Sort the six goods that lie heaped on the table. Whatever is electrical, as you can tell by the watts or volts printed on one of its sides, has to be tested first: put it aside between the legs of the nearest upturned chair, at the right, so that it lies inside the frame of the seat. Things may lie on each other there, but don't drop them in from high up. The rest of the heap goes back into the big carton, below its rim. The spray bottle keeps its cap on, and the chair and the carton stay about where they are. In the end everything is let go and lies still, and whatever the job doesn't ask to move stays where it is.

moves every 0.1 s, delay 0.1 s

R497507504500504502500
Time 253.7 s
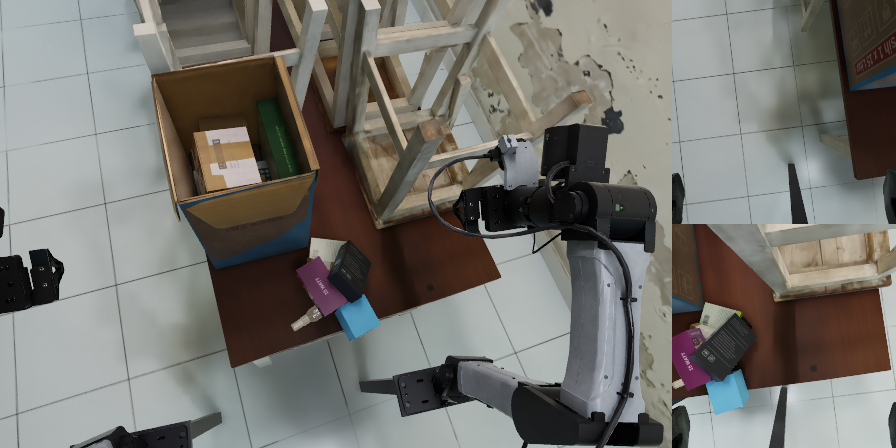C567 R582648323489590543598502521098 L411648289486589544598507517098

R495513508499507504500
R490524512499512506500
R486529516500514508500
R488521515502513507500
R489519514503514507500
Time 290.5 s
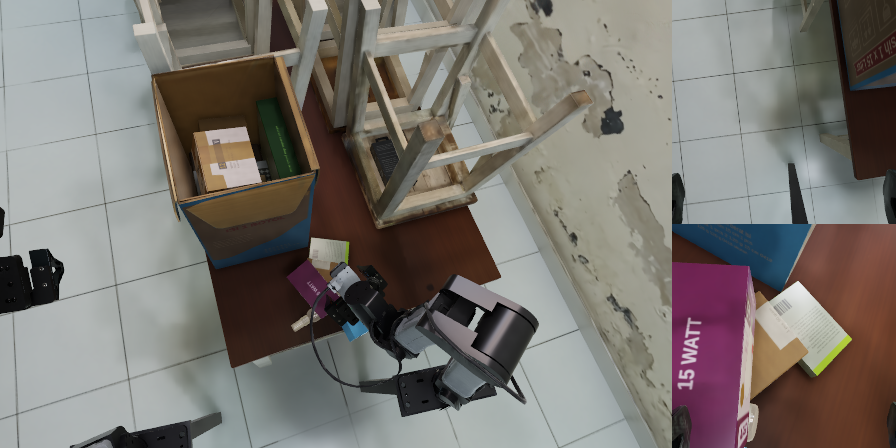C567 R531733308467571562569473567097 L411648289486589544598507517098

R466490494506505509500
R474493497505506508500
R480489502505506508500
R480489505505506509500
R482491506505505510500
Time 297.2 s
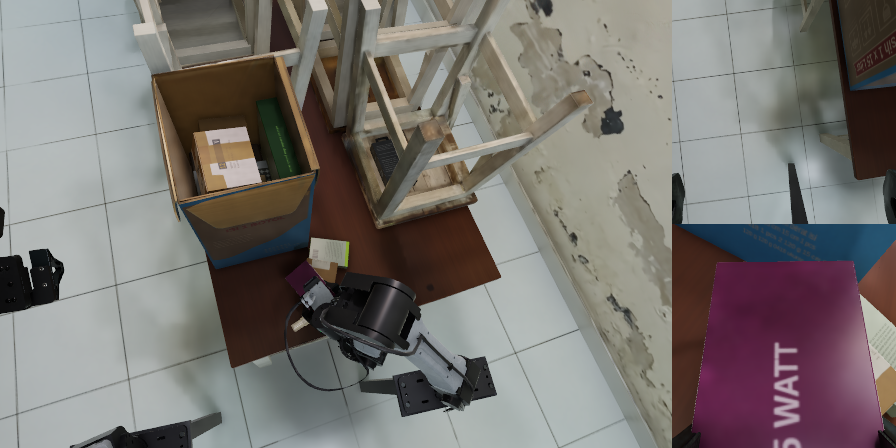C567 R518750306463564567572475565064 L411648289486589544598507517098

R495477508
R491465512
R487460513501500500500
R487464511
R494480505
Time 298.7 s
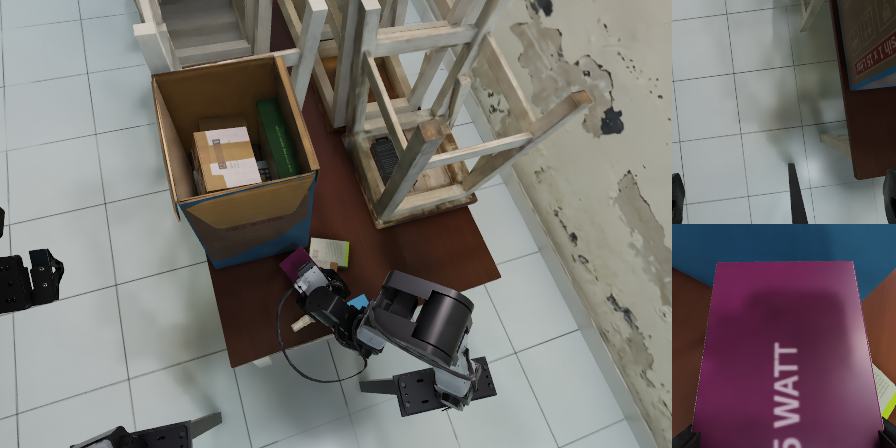C567 R514737311463565566572475564064 L411648289486589544598507517098

hold
R507496501499502500500
R516493501498504499500
R523489501497506499500
R531491499496506498500
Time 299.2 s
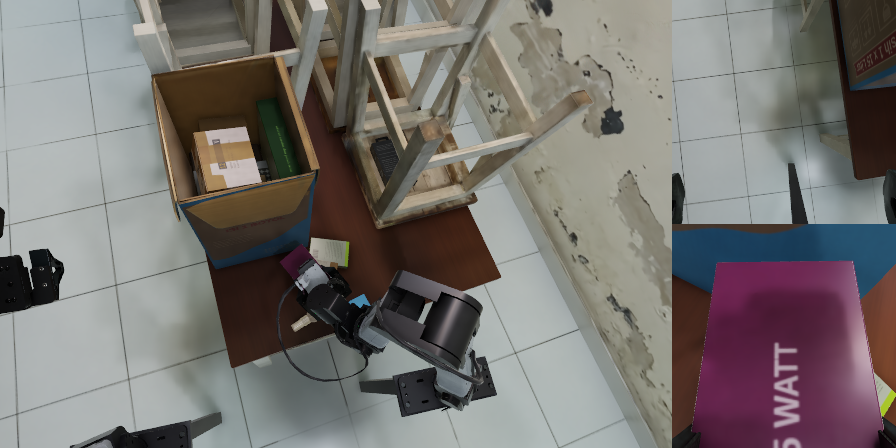C567 R515734312464565567574475563064 L411648289486589544598507517098

R534496497494507497500
R535499496493507497500
R533499495493507497500
R534499495492507497500
R536499494492507497500
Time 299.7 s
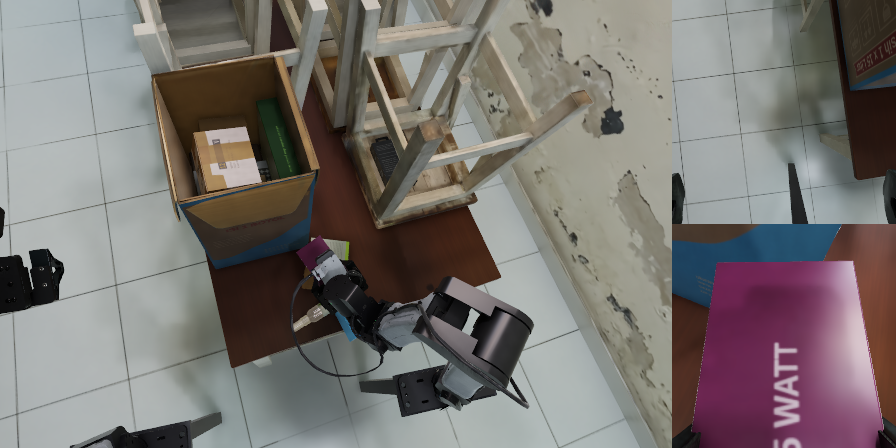C567 R524727314469566568578477558064 L411648289486589544598507517098

R539500494491508497500
R544499493490508496500
R547498493489509496500
R539502491490507496500
R539503491490506496500
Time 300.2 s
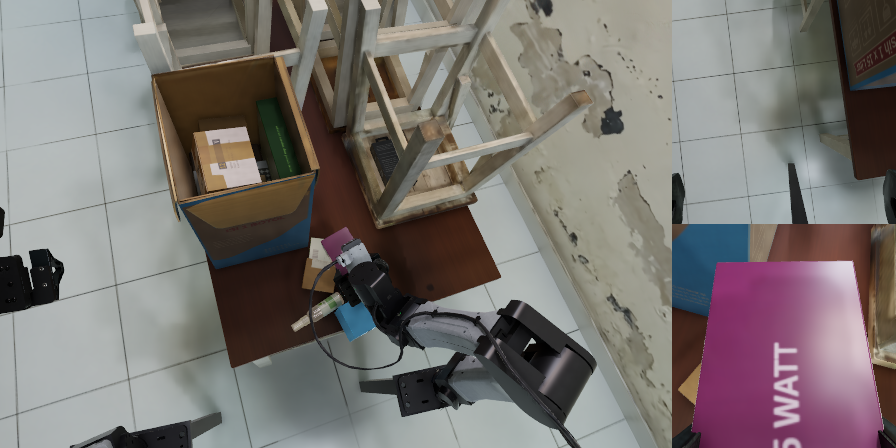C567 R537718317475568569585481549064 L411648289486589544598507517098

R541504491489505496500
R543501493489506497500
R541497495491506499500
R538498496491505499500
R537496499492504500500
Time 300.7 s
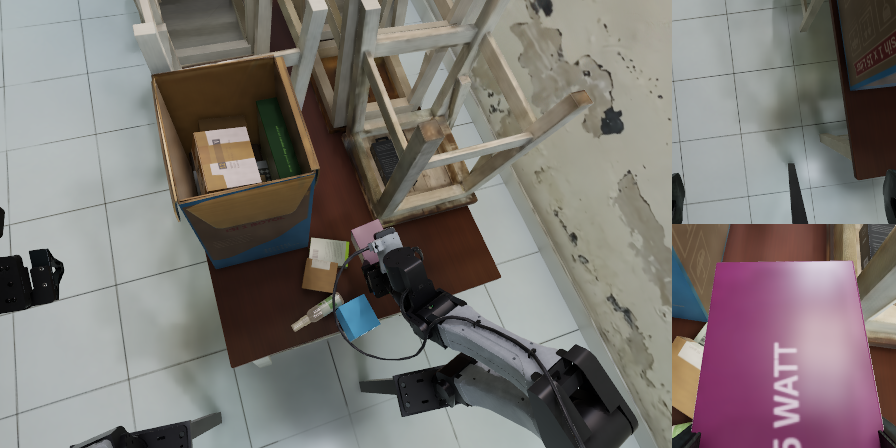C567 R552712320483571568591485539064 L411648289486589544598507517098

R525499498493502499500
R521494503496501501500
R521489508498501502500
R529483514500504504500
R521484513501502503500
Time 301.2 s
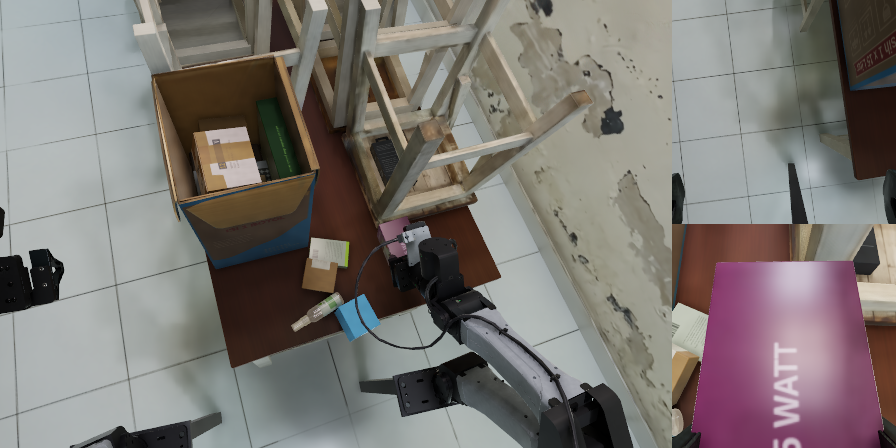C567 R567709322489574566595488530064 L411648289486589544598507517098

R519486514502501503500
R520488516503501504500
R528486521504503504500
R519488519504501504500
R517489523506500504500
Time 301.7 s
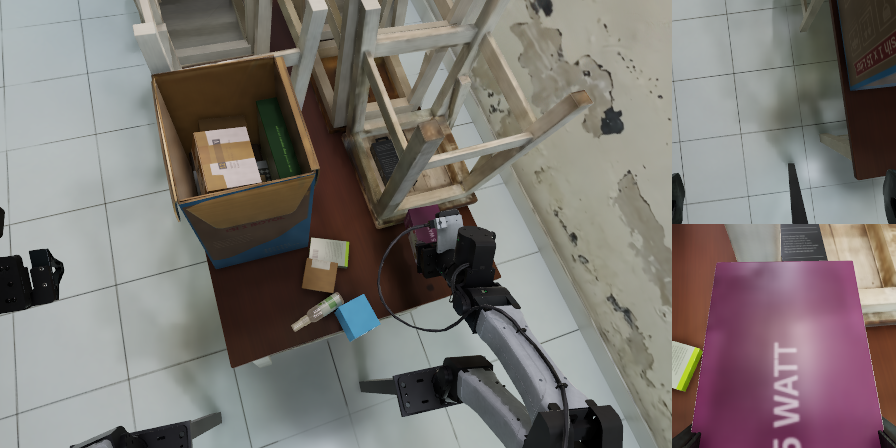C567 R580703327493571570598490520064 L411648289486589544598507517098

R518491527508500504500
R518491528509500503500
R519488535513500503500
R519487541517499503500
R519490543519499503500
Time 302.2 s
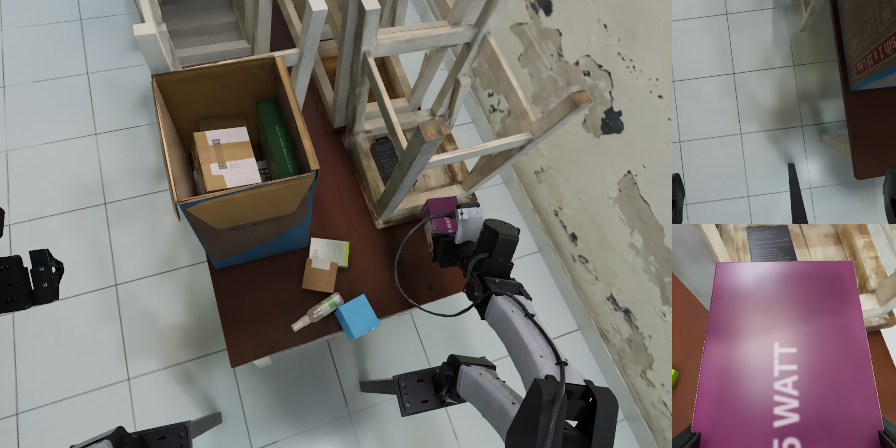C567 R589703333495568573599493514064 L411648289486589544598507517098

R516492543520498502500
R509492541521497502500
R507494539521496501500
R505496536521496501500
R504498533520496501500
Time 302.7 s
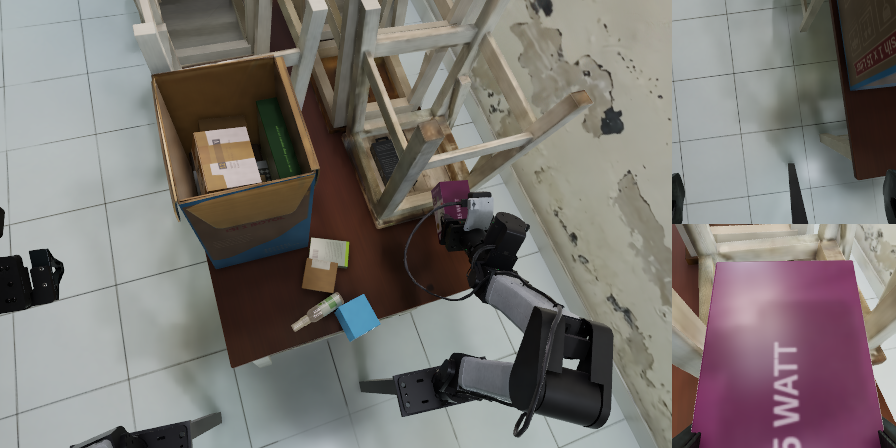C567 R596706345494556582599494511064 L411648289486589544598507517098

R503500532520496502500 L507503503502503500500
R503500533520496502500 L513507506504506501500
R503500535520497502500 L525514509507511501500
R504497538521497502500 L533515512510514501500
R503490531519497502500 L526508512510511501500
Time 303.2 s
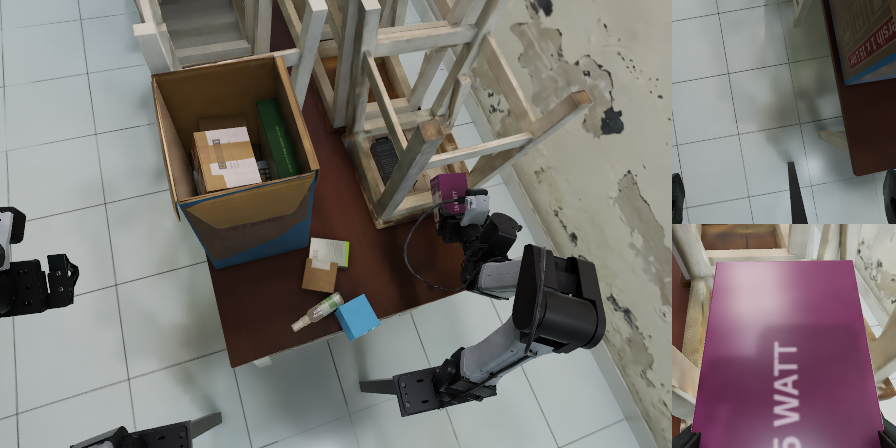C567 R599714355492545589599494513064 L416652289489589545599507510098

R502491527517497502500 L527507515511512500500
R502494525515497503500 L530510516511513499500
R501503526513497503500 L538517515511515499500
R500504518510498503500 L529509512510511498500
R499505516509498503500 L528507513511510498500
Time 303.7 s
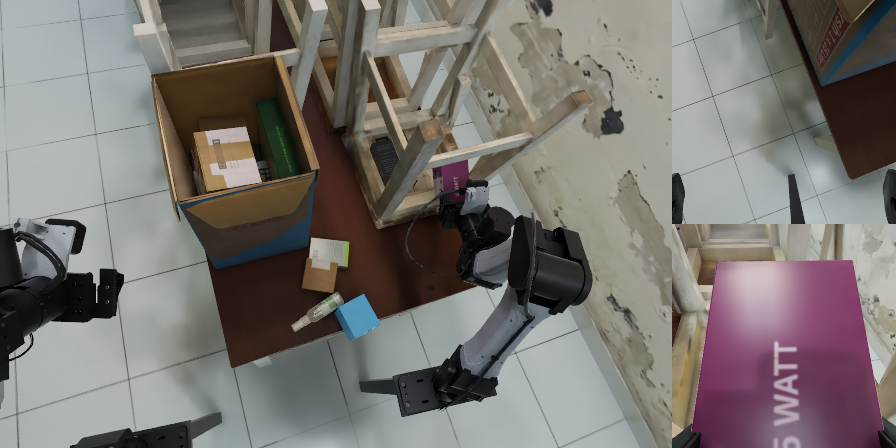C567 R601715365490532594599493513064 L429660291498586551599507492098

R500504517508498503500 L531508515511511497500
R500508520508497503500 L538516513510513497500
R499509514506497503500 L530510512509510497500
R498510512505497503500 L530509513510509496500
R498510512505498503500 L532509514511510496500
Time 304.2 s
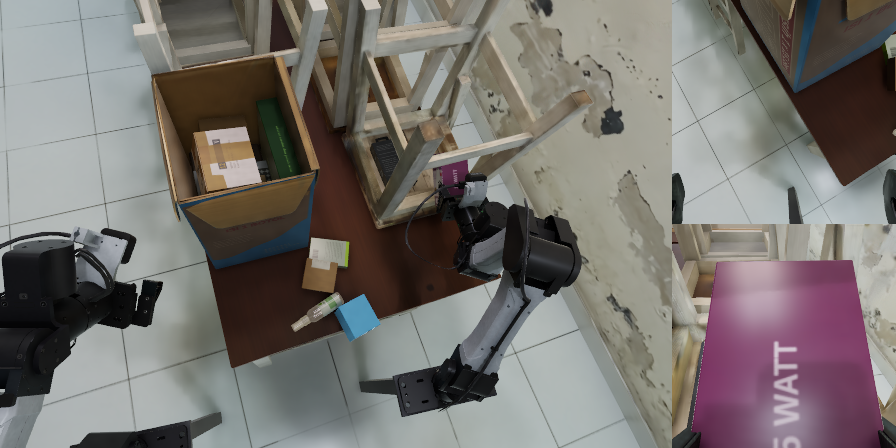C567 R602717372488527596599493514064 L440668293506583555597508477098

R499512515505498503500 L539515512511512495500
R498511511504498503500 L531509511509509496500
R497513511502497504500 L531508512510508495500
R496515514502497504500 L534508513511509495500
R497518518501497504500 L539515511510510495500
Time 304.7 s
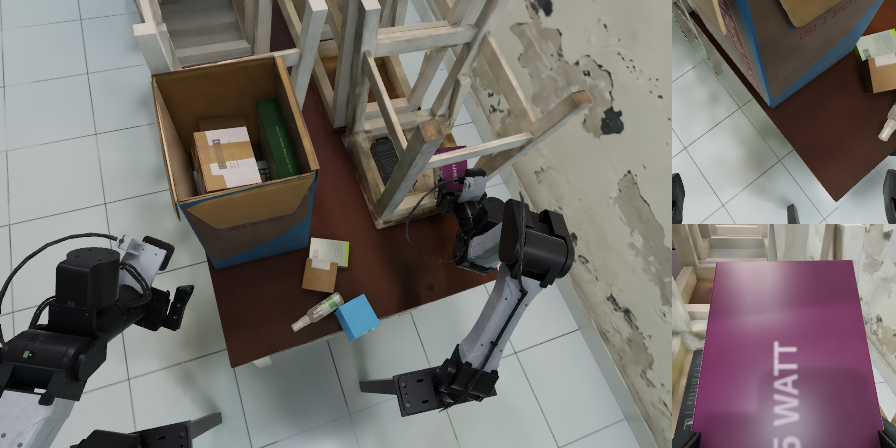C567 R603719378488523596599493514064 L453676294516580558593507464098

R496521512500497504500 L530509511508507495500
R494525513497497504500 L529508512509506495500
R493529517495496504500 L532512513508506495500
R493533522494496504500 L538521510507508496500
R493533515493497504500 L529517510506505497500
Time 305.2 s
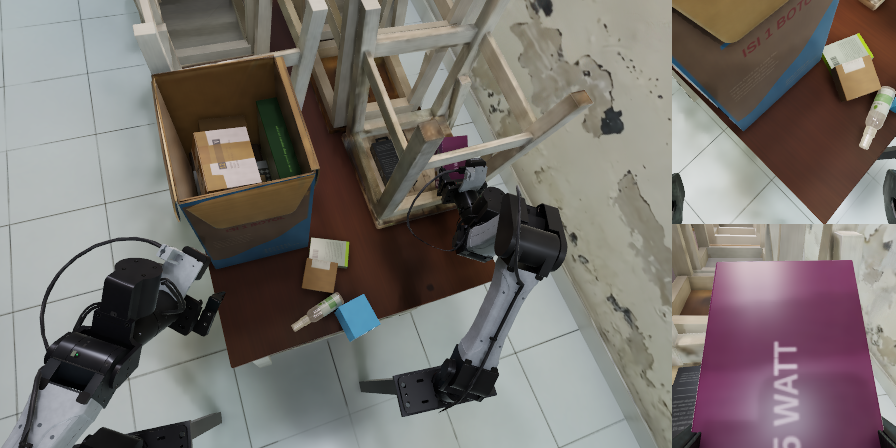C567 R605720385487520597599492515064 L464682294526576560588507453098

R490535513491496504500 L527515511507503497500
R488536513489496504500 L529515512507502497500
R487536519489495503500 L534521510506504497500
R486534512490495503500 L524516510505501498500
R485536510489495502500 L523515510506500498500
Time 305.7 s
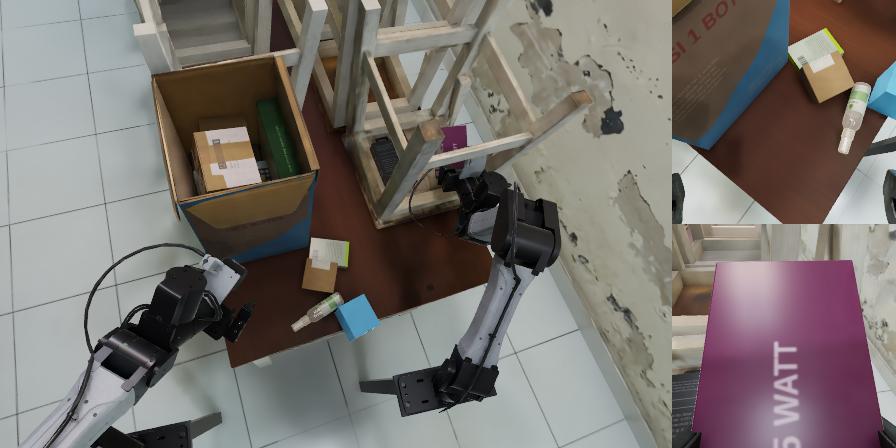C567 R607723396486524596599494516064 L478693293535575556581506442098

R485538509487495502500 L526515510507500497500
R484538513487495502500 L532522507506501498500
R484535508489496502500 L524518506505499498500
R484537507489496501500 L524515507506499497500
R485540507488496501500 L527515508507500497500
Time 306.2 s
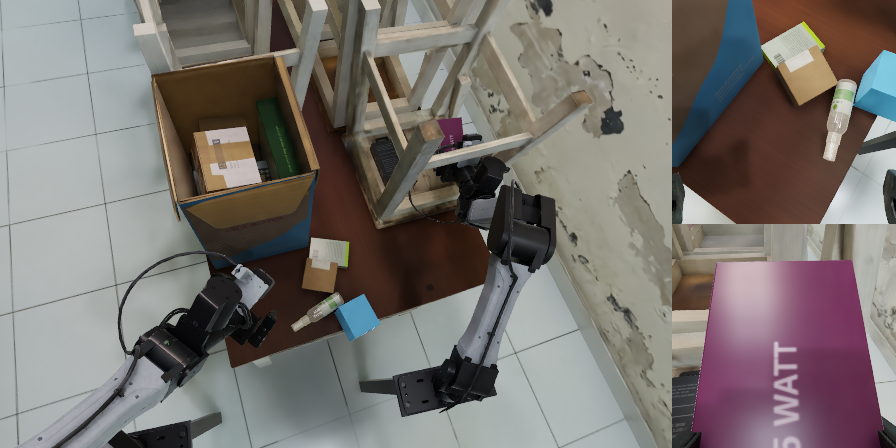C567 R606725403484531594598496518064 L489703292538574555578507438098

R487540511487496501500 L533521506507502497500
R487536506489496501500 L525517505506501497500
R487537505489497500500 L525515505506501496500
R486538505489497500500 L528513505507502496500
R486539508489496500500 L535520503507504496500
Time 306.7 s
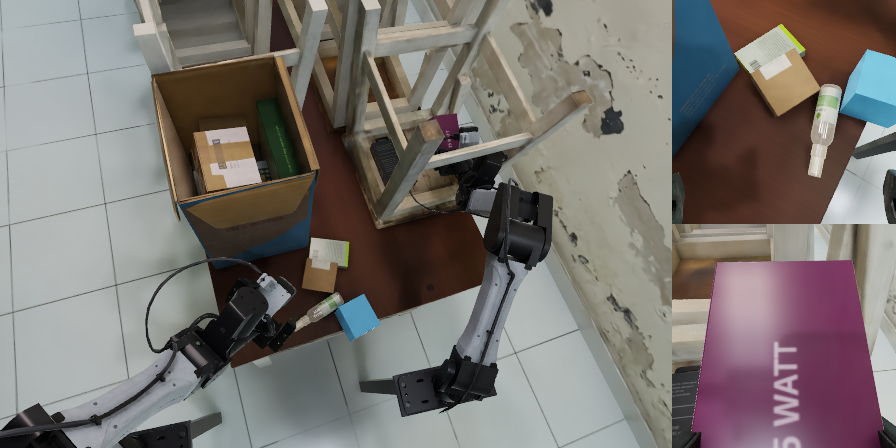C567 R605728408482538591598497521064 L498711291541573554574508434098

R487537504490497500500 L527515503506503496500
R488535504490497500500 L528512504507503495500
R488535504491498500500 L532509503508504493500
R489535507491498500500 L538515500507507493500
R489533503492498500500 L531511501506506494500
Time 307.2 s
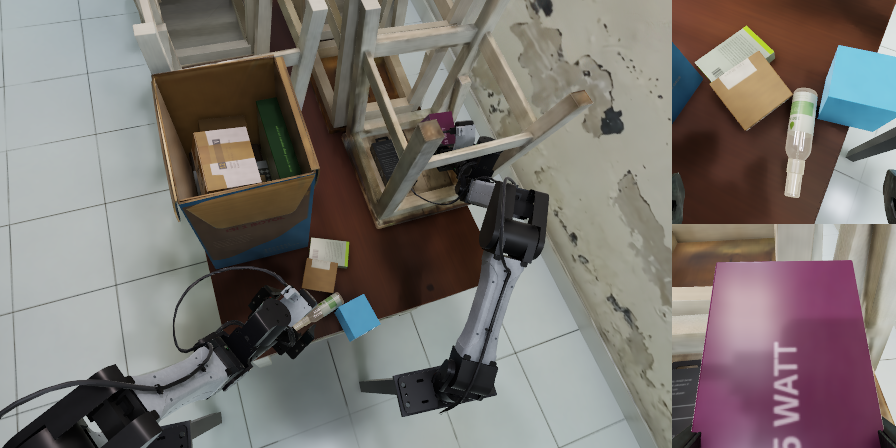C567 R604731413480545587597498523064 L510722288547571552567508426098

R488534502491498500500 L534507503507507492500
R489536502491498500500 L541503504509509490500
R489537505491498500500 L548508500509512489500
R489536502492498500500 L538503500507510491500
R488538501491498500500 L538503502506510490500
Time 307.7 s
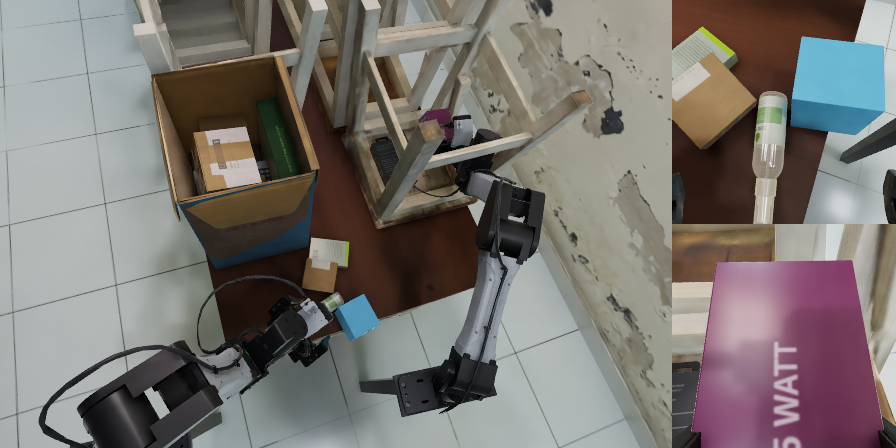C567 R604733417480549585597499524064 L519732284554569548560509421098

R488540501490498500500 L542505504506510489500
R488540501490498499500 L541508503506510490500
R488543498490498499500 L536511500505509492500
R488546496489498499500 L532508502504508492500
R489544495490498499500 L528502505504506492500
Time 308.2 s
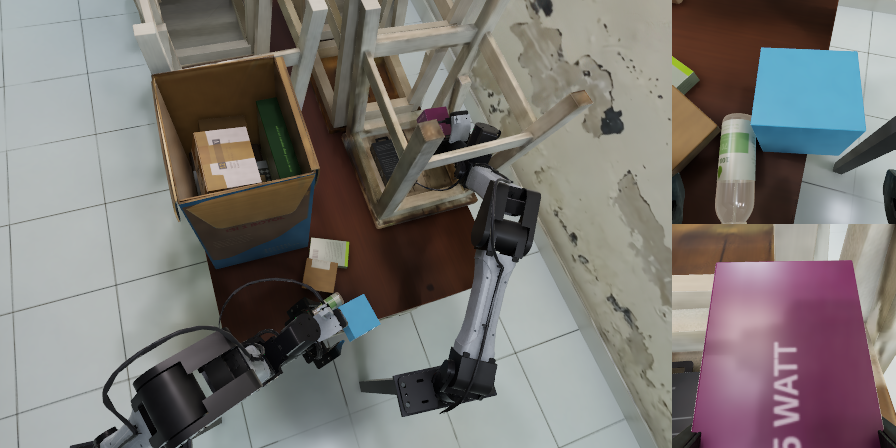C567 R604735420480553582597499525064 L529739284561565545553508416098

R489547495491499499500 L525502504504505493500
R488548495491499500500 L521503503503505494500
R488545496493499500500 L519502502503504495500
R488544495493498500500 L517503502503504496500
R488542494494498500500 L516502502503503496500
